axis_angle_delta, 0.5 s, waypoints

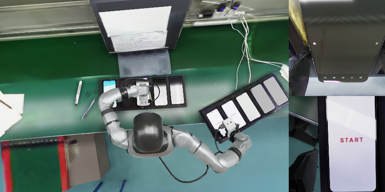R 26 -401 91, 43 20 -88, 42 -91 0, 79. L 275 17 40, 24 0 -97, 1 100 1, 76. Camera 40 26 1257, 15 -1 -99, -7 -100 0

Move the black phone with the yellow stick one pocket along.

right rotation: 0.54 -0.02 0.84 0.1; gripper: 8.0
left position: -0.1 0.0 -0.8; rotation: 0.94 -0.33 0.06 0.1; gripper: 6.2
